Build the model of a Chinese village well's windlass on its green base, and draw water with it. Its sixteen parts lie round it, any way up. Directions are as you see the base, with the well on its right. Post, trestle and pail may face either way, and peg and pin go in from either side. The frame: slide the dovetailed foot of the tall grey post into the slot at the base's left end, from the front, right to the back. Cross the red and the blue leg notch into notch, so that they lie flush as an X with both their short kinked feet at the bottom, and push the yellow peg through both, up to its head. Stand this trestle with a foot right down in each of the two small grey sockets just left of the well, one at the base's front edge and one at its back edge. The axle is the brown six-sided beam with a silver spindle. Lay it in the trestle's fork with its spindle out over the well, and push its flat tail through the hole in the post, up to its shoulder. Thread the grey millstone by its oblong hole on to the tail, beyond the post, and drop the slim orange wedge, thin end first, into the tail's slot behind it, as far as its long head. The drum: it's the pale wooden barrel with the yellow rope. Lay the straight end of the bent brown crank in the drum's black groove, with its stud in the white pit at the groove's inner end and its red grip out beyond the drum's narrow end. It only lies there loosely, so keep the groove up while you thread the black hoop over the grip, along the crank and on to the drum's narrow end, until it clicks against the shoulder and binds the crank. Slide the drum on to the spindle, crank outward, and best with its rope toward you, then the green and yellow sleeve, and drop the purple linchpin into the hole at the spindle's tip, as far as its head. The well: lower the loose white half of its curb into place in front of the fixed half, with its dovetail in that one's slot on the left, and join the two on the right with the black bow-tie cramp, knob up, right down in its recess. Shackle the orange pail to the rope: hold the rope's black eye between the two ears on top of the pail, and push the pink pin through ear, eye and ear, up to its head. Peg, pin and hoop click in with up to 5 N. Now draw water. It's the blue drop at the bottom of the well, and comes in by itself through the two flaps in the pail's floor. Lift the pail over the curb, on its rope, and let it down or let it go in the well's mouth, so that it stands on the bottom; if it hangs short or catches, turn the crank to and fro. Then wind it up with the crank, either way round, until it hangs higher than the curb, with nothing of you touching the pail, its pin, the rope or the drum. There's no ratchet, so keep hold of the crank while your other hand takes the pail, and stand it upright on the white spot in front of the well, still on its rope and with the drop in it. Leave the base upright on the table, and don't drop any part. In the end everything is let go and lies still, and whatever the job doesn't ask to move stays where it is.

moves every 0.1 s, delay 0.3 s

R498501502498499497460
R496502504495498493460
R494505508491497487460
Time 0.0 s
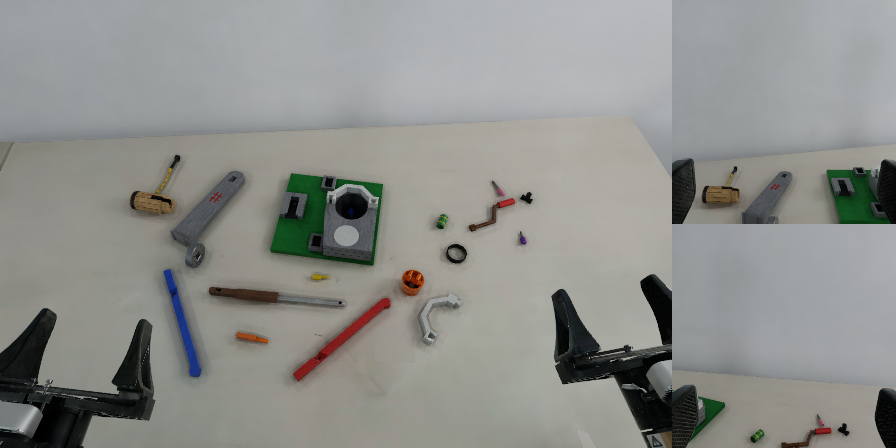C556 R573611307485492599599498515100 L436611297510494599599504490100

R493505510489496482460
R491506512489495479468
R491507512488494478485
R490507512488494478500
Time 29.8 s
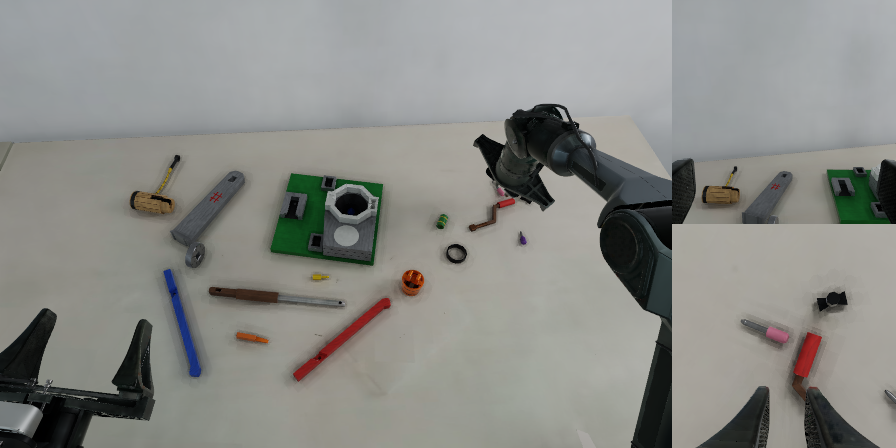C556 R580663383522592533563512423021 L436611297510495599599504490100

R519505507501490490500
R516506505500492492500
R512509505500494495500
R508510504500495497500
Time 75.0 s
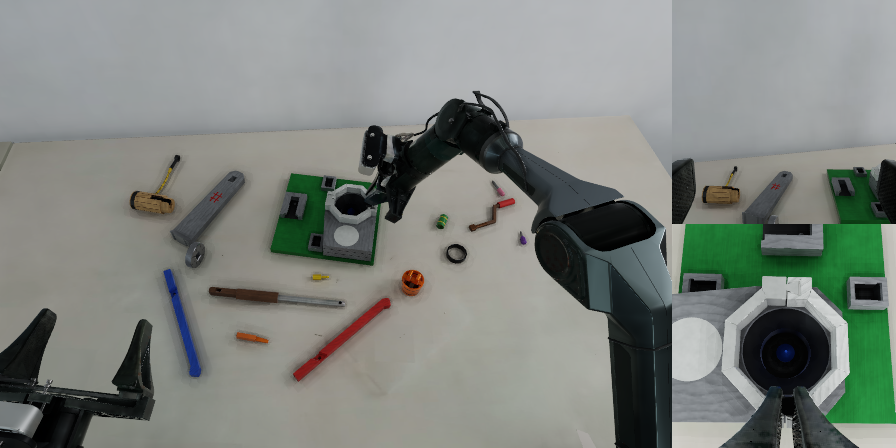C556 R513659374447584512517497599008 L436611297510495599599504490100

R499509493496499497493
R500509495496498497493
R502509498497499497493
R502509499497499498493
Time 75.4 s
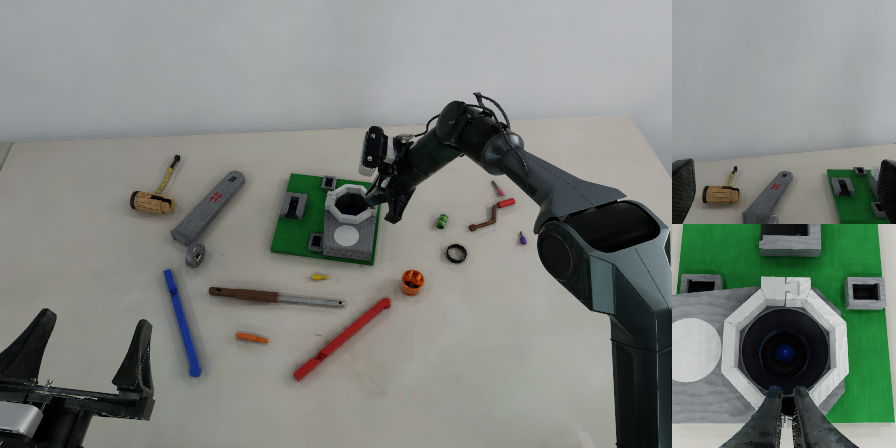C556 R513659374447584513517496598008 L436611297510495599599504490100

R505509499497499498493
R508509499497499498493
R505507498497499498493
R502506496497500498493
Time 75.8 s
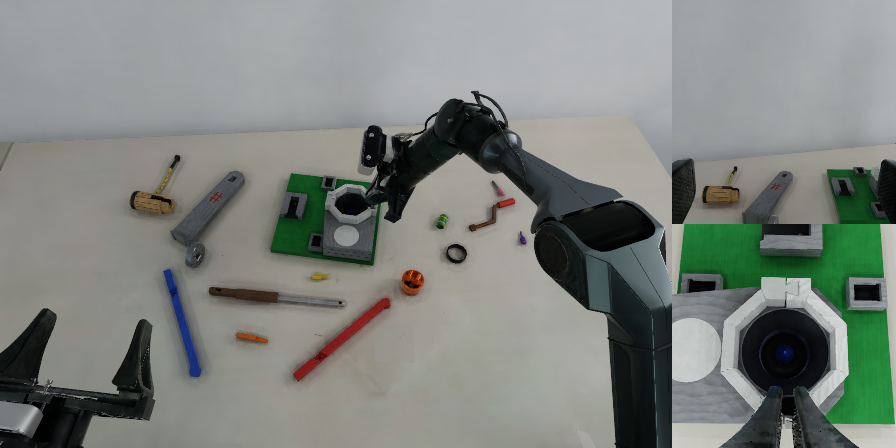C556 R513659375448585511516497599008 L436611297510495599599504490100

R501505496498500498493
R501506496498500498493
R503506497498500498493
R503506497498500498493
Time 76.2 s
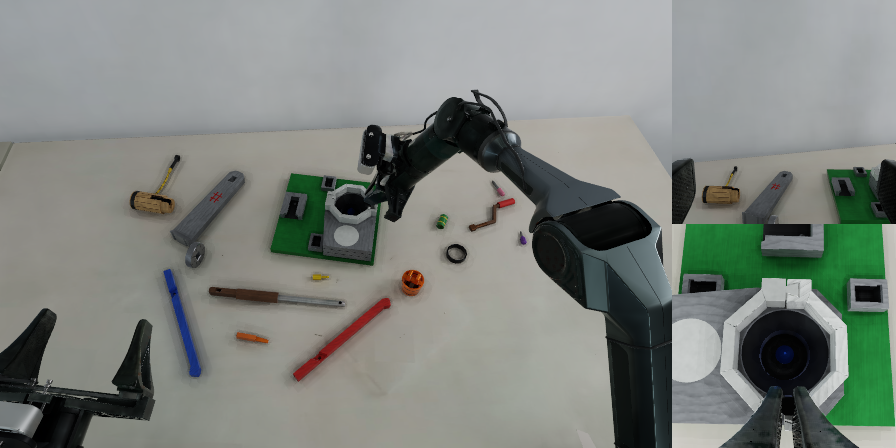C556 R513659375448585510515497599008 L436611297510495599599504490100

R503506497498500498493
R503506497498500498493
R503505497
R503505497
R503505497
R503496497
R503487497
R503488498
R503489498
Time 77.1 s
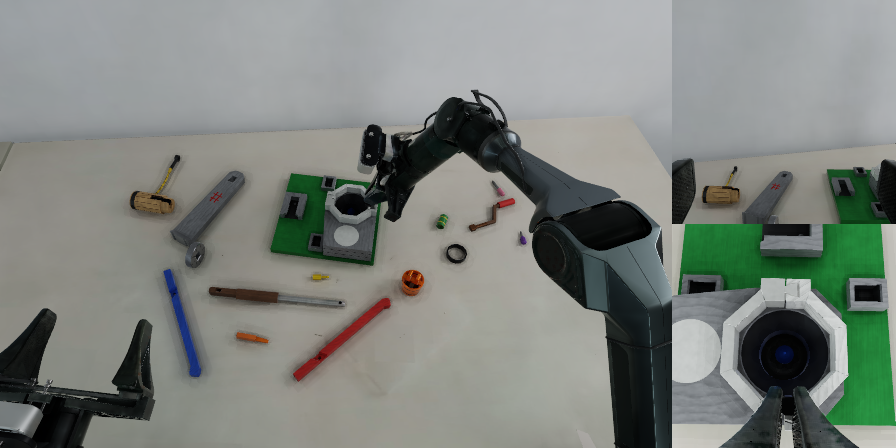C556 R513659375448585510516498599008 L436611297510495599599504490100

R501492500
R500495501
R500494501
R500494501
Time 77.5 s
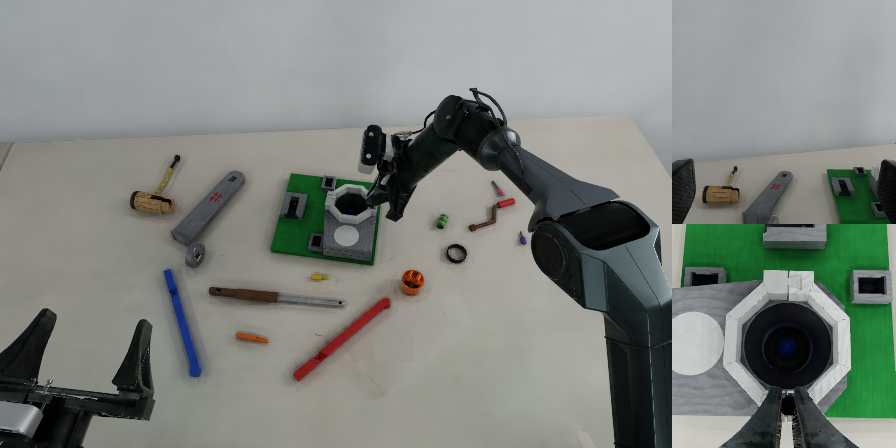C556 R514659374450586509515499599008 L436611297510495599599504490100

R500494501
R500494501
R500494500
R500494500
R500494500
R500495500
R500495501
R499495501
R499495501
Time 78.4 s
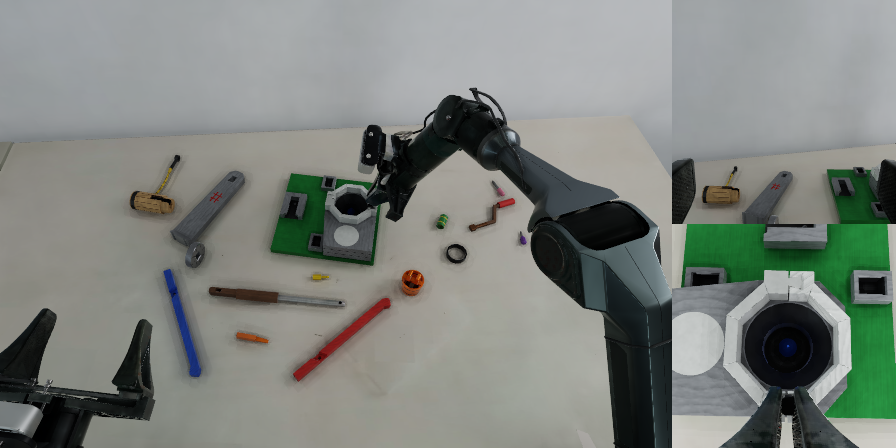C556 R514659374450586508515499599008 L436611297510495599599504490100

R499496501
R500497501
R500497501
R500497501
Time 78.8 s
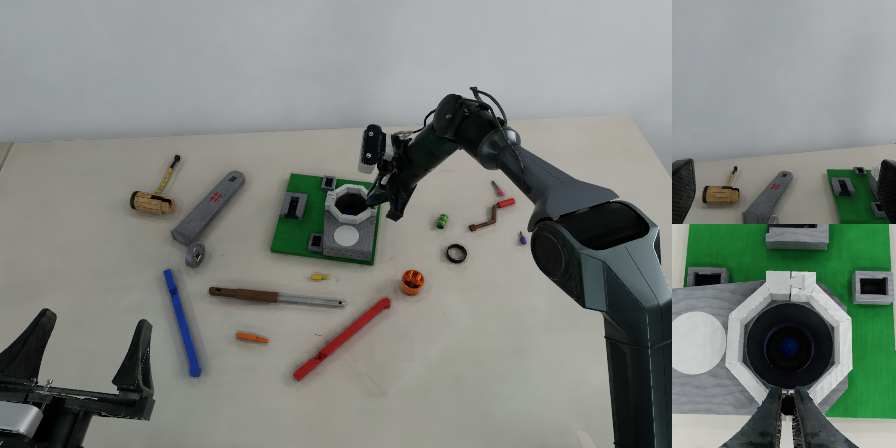C556 R514659374450586508515499599008 L436611297510495599599504490100

R500498501
R500497501
R500498501
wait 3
R499501500
R499503499
R500505499
R500506499
R501508499
R500510500
R500509500
R500508499
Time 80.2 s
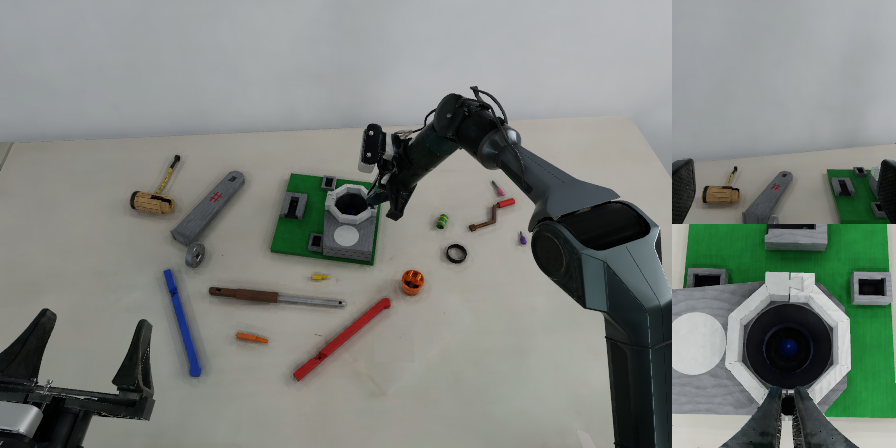C556 R514659374450586509515499599008 L436611297510495599599504490100

R500508499
R499508498
R499507499
R500507499
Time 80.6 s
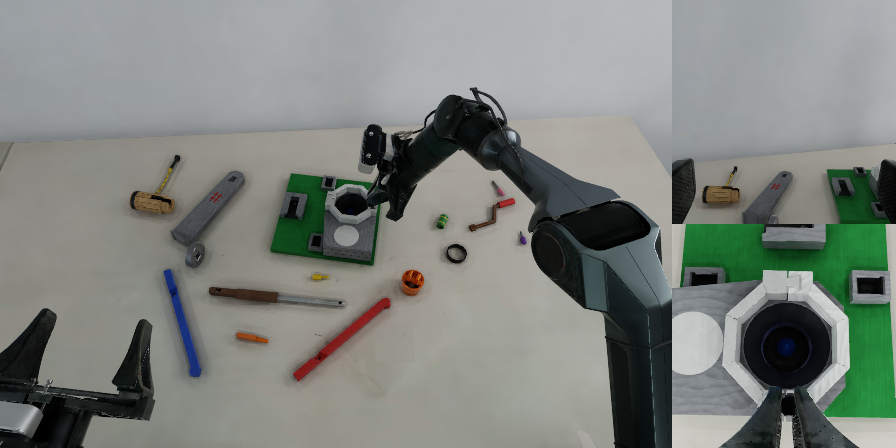C556 R514659374450586509515498599008 L436611297510495599599504490100

R500507499
R500506498
R501506498
R501506498
R500500500500500500493
hold
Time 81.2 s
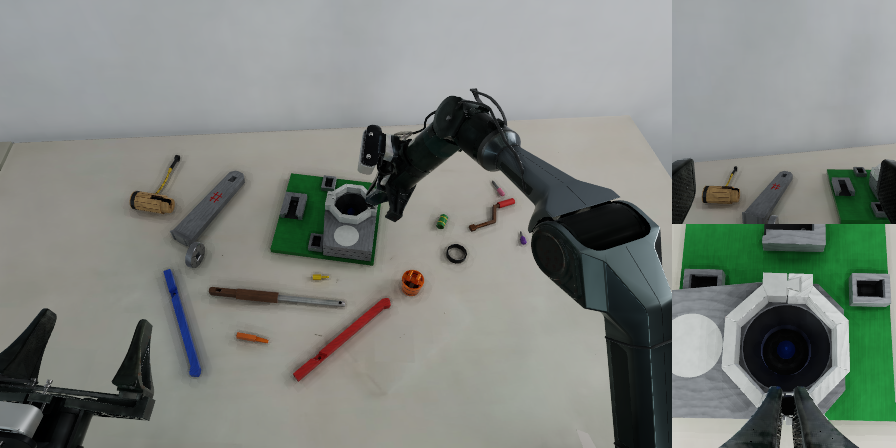C556 R514659375449586509515498599008 L436611297510495599599504490100

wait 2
R500502497
R501503495499500498493
R501505495
R501506495
R502508496
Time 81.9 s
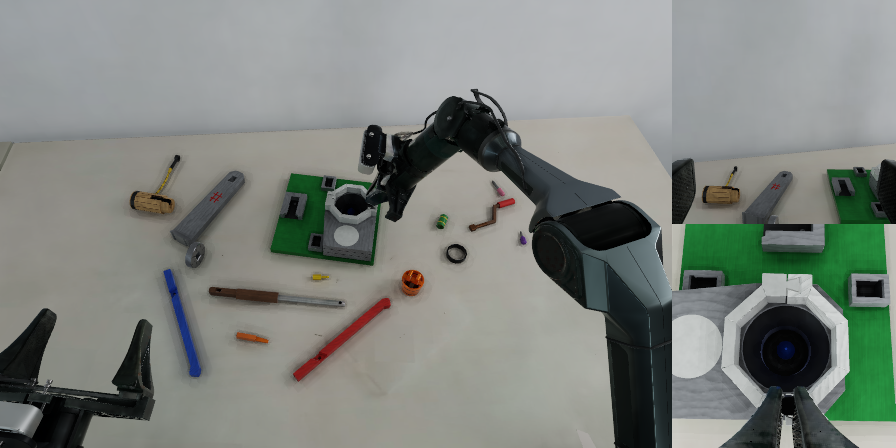C556 R514659375449585510516498599008 L436611297510495599599504490100

R503509496
R504510497
R506511497
R506511496
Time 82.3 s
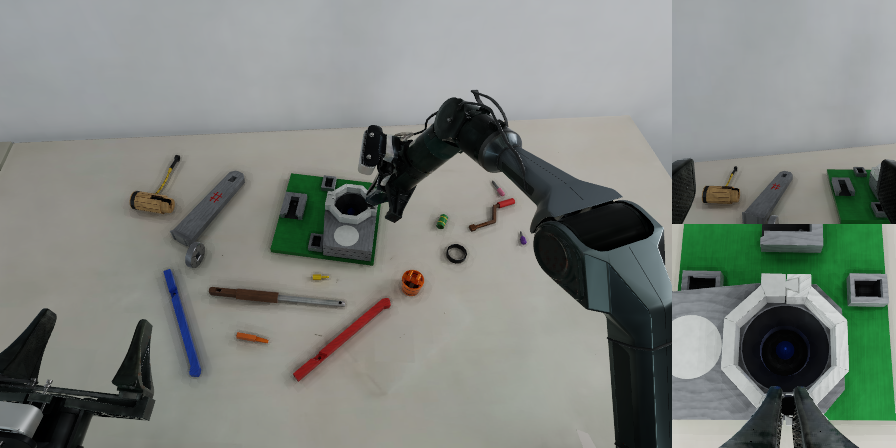C556 R514659375449585511516497599008 L436611297510495599599504490100

R506510495
R504510493498499498493
R503511491497499498493
R501511491497499498493
R500510491497498498493
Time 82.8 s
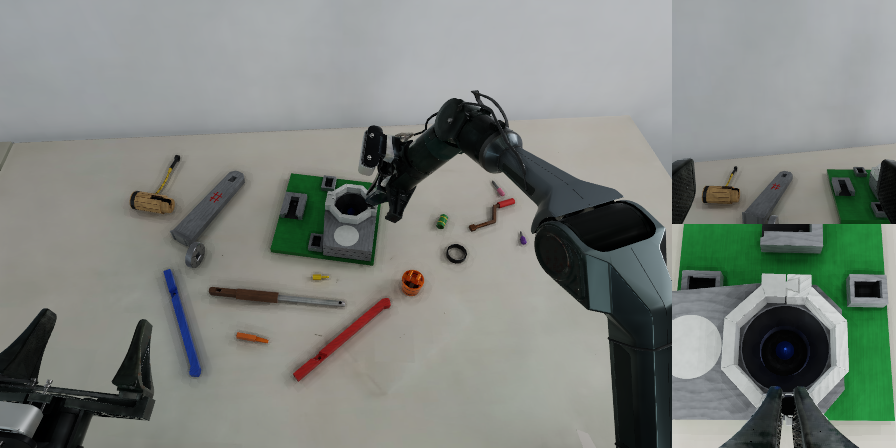C556 R514659375449585511516497599008 L436611297510495599599504490100

R500510493497498498493
R499510494497498497493
R501510497497499497493
R503510499497499498493
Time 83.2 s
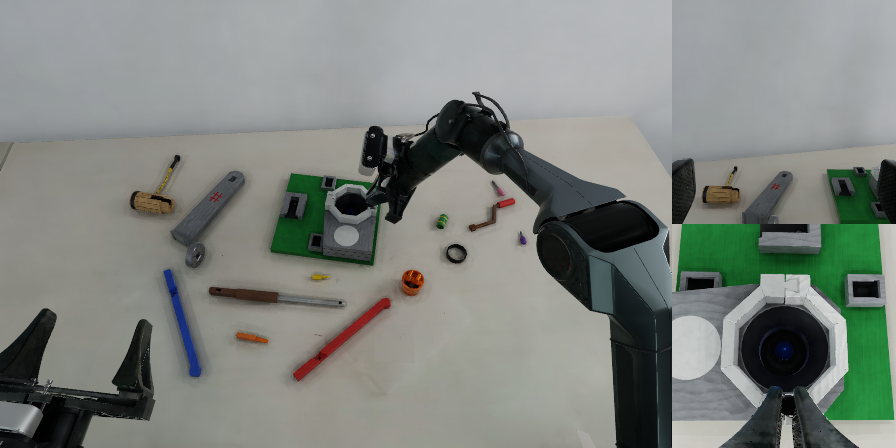C556 R514659374448585512517496598008 L436611297510495599599504490100

R503510499497499498493
R505510499497499498493
R507510498497499498493
R507510495497499498493
R508510494498500498493
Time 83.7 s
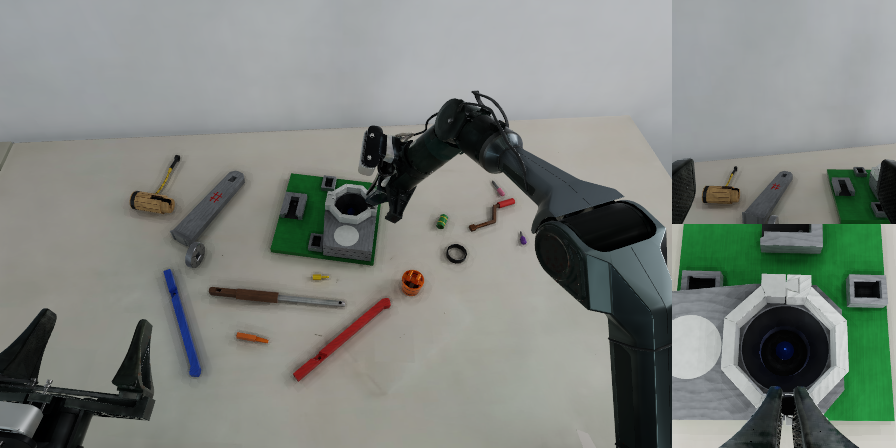C556 R514659375448585511516497599008 L436611297510495599599504490100

R506510492498500498493
R503511490497499498493
R502511490497498497493
R499510491497498497493
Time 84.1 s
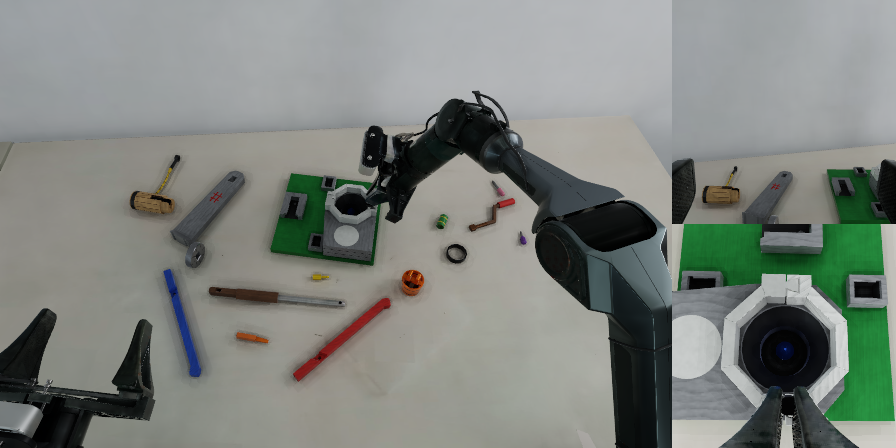C556 R514659374448585512516496599008 L436611297510495599599504490100

R498511492496498497493
R499510495496498497493
R499510498496498498493
R499510498497499498493
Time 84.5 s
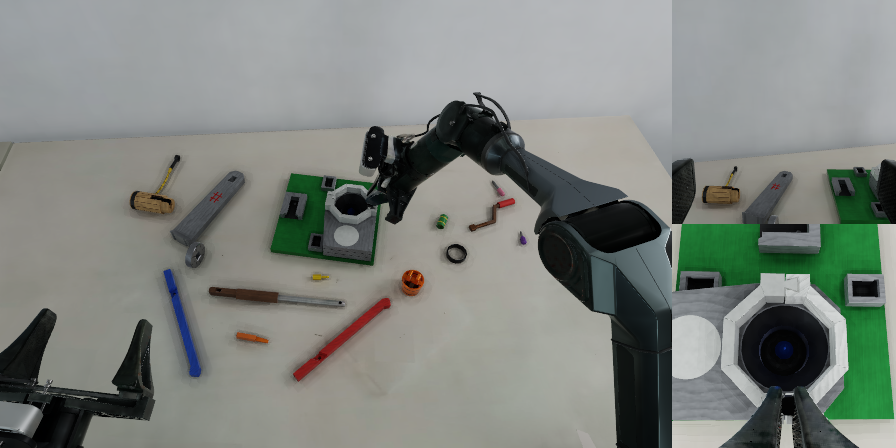C556 R514659374448585513517496598008 L436611297510495599599504490100

R501508499497500498493
R504506500497500498493
R503507499497499498493
R503507499498499498493
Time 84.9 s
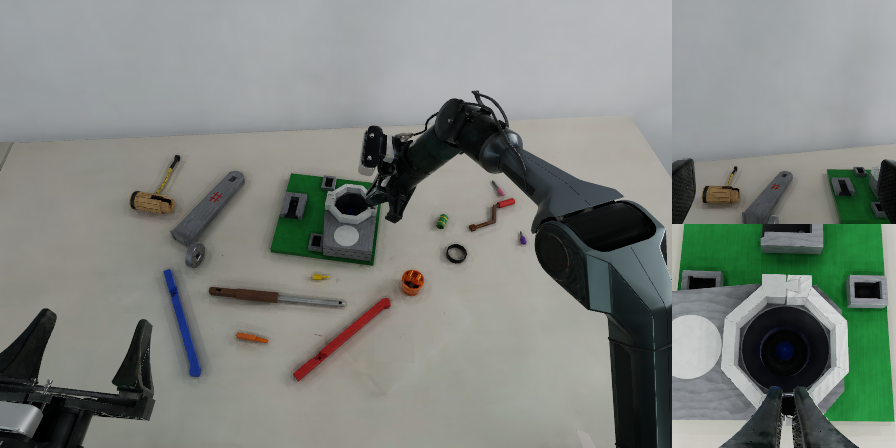C556 R513659375448585511516497599008 L436611297510495599599504490100

R502507498498500498493
R502507498
R503507499
R503507499
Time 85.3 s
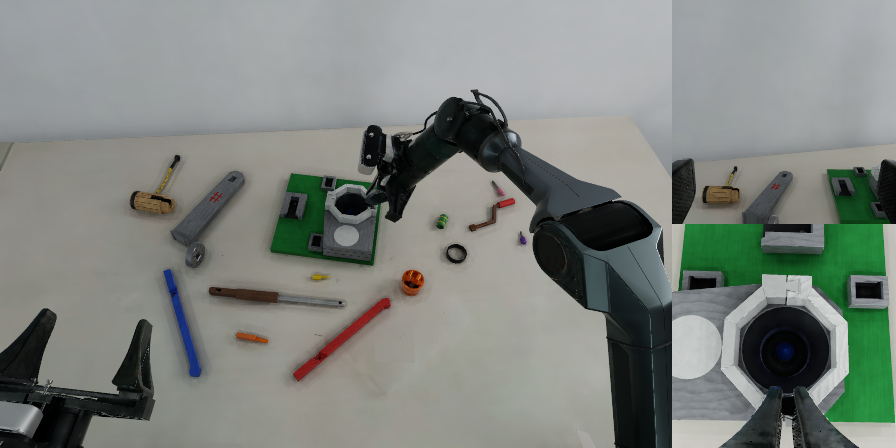C556 R513659375449585510515497599008 L436611297510495599599504490100

R503506499
R502506498
R502506498
R500497498
R499487497
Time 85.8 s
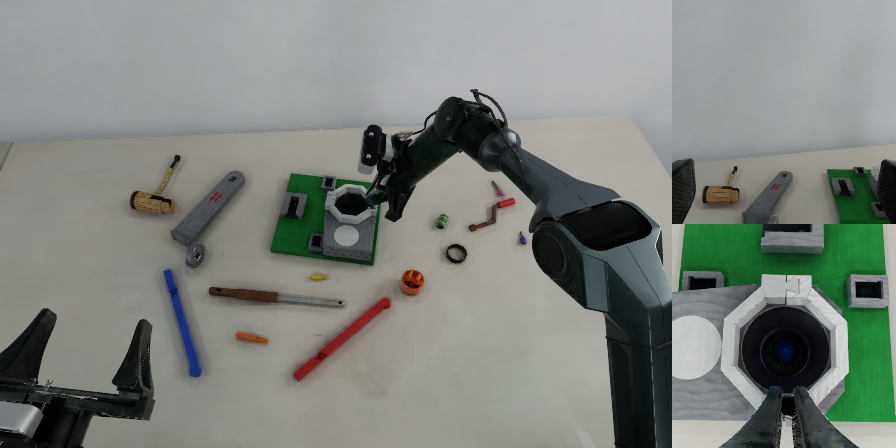C556 R513659375449585510516498599008 L436611297510495599599504490100

R500488498
R500489499
R498492500
R497495501
R497495501
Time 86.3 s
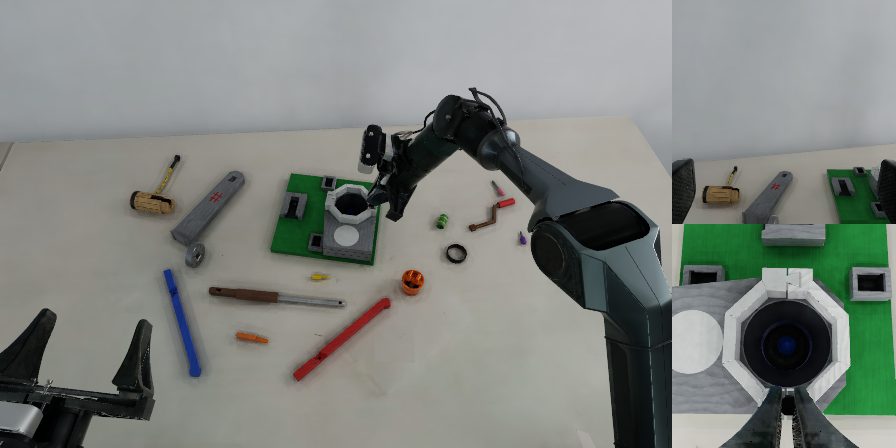C556 R514659374451587509516499599008 L436611297510495599599504490100

R498494501
R498494500
R497495500
R497495500
R497494500
R498495500
R498495500
R498495500
R498495501
R498496500
R498496501
R498496501
R498496500
R498496501
R499497501
R500497501
R501497502
R501497502
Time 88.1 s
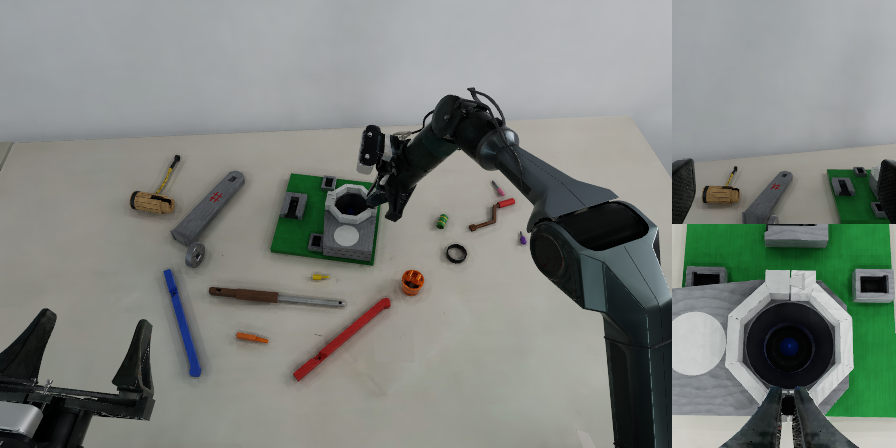C556 R514659374451587508516499599008 L436611297510495599599504490100

R501498501
R501498501
hold
hold
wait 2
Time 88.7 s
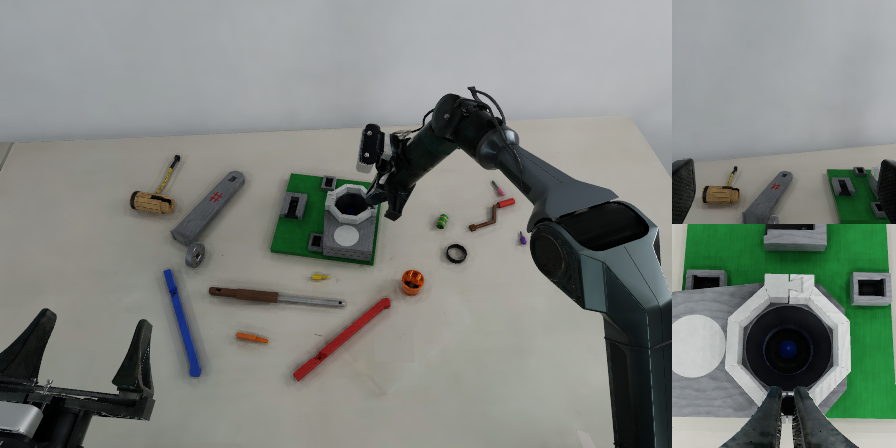C556 R513658374450586509516498599008 L436611297510495599599504490100

R504500500
R506501500
R506502500
R505503499
R504504499
R502504498
R502503498
R502503498
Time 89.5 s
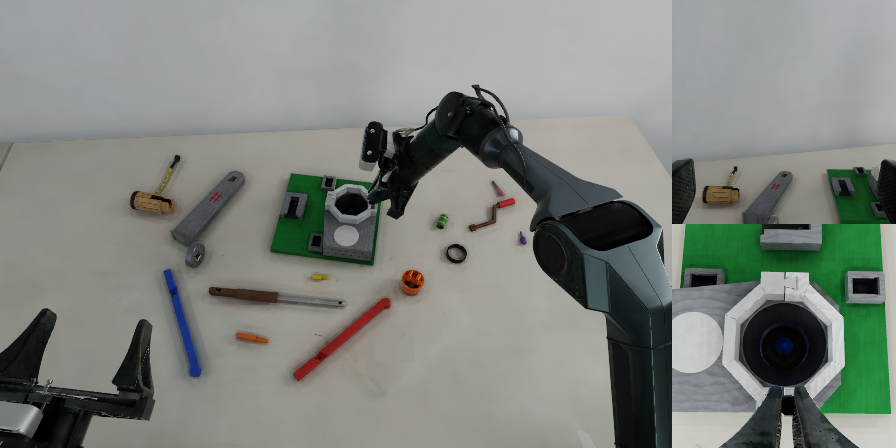C556 R514658375450586510516498599008 L436611297510495599599504490100

R502503499
R501502499
hold
hold
hold
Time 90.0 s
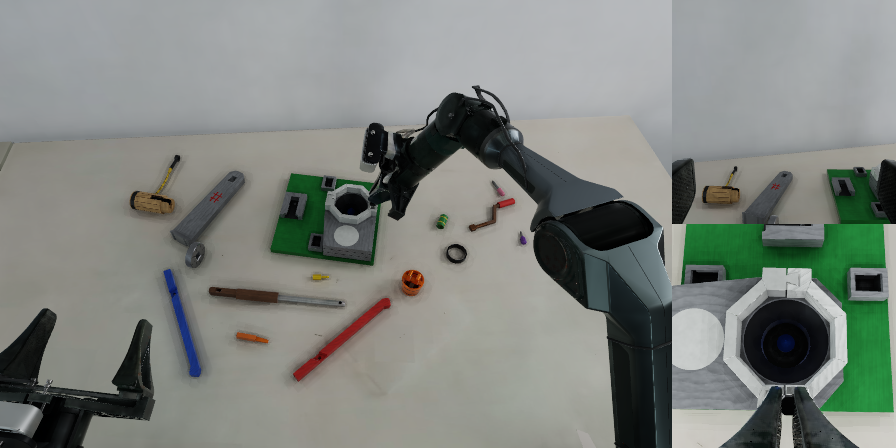C556 R515658374450586509516498599008 L436611297510495599599504490100

hold
R500502499
R500504499500500501493
R500505499
R500504501
R499506502
R499508502
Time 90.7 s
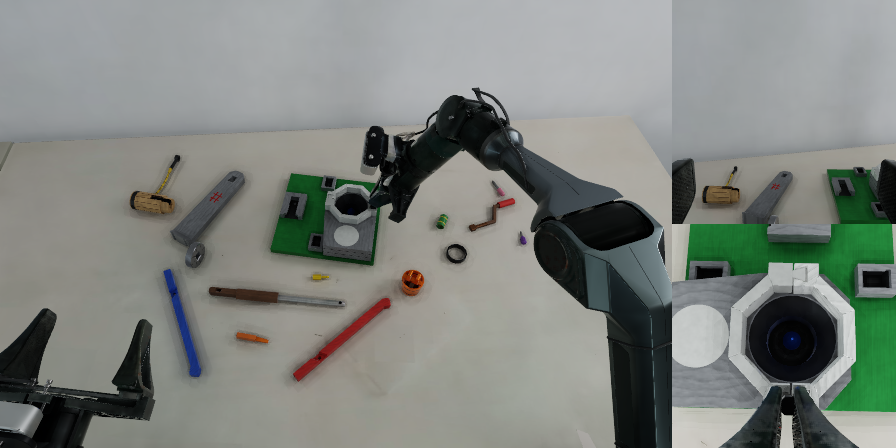C556 R515659373450586508515500599008 L436611297510495599599504490100

R500507502
R500507501
R500507501
R500506501
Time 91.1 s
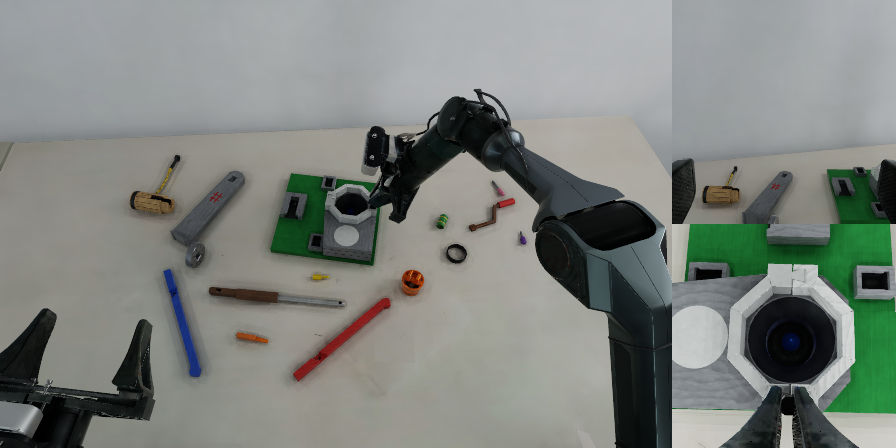C556 R515660374449586509515499599008 L436611297510495599599504490100

R500506501
R500506501
R500505501
R500504500
R500504500
